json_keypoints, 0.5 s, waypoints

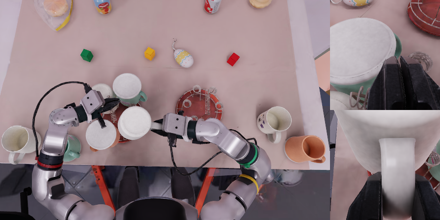R 256 5 213, 16 87 -46, 99 -16 5, 18. L 349 129 171, 45 -79 -41, -88 -48 -2, 3. Camera 137 -5 853, 26 -3 -97, -2 -100 2
{"right": {"points": [236.6, -99.6, 268.3, 237.2, 8.3, 212.5, 274.6, 2.4, 214.3]}, "left": {"points": [295.4, 223.8, 220.5, 339.0, 123.1, 170.6, 359.1, 134.2, 171.1]}}

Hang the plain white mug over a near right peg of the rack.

{"right": {"points": [236.1, -101.3, 249.4, 246.7, 5.9, 195.7, 266.4, 2.6, 196.7]}, "left": {"points": [295.0, 225.1, 213.7, 337.9, 125.7, 160.6, 358.5, 137.4, 160.6]}}
